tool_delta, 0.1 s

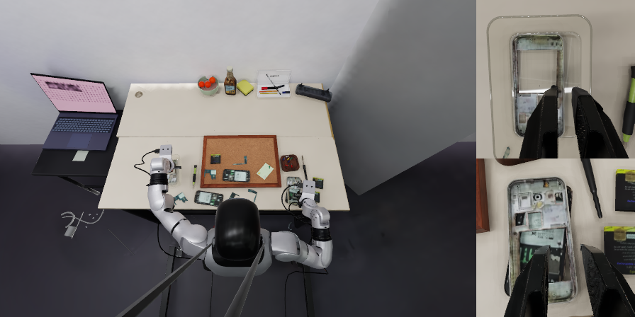R 287 949 281, 9 77 63, 99 0 -14, 25. L -322 917 410, -7 91 42, 100 3 9, 11. Camera 1002, -1 90 44, 100 1 0

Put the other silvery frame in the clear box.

R499503510503499497501 L500500500500500500501
